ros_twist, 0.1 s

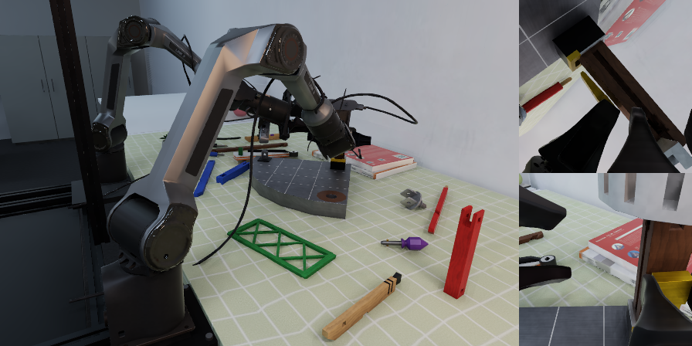R 520 -8 123, 67 71 -22, 73 -68 0, 24. L 473 59 151, 90 -22 -37, 42 61 67, 30. Camera -46 -676 337, 42 84 -34, 89 -45 0

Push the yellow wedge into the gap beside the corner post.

right_twist: {linear: {x: 0.000, y: 0.001, z: -0.003}, angular: {x: 0.02, y: -0.01, z: -0.02}}
right_gripper: {position: 0.000}
left_twist: {linear: {x: 0.000, y: 0.000, z: 0.000}, angular: {x: 0.00, y: 0.00, z: 0.00}}
left_gripper: {position: 0.030}
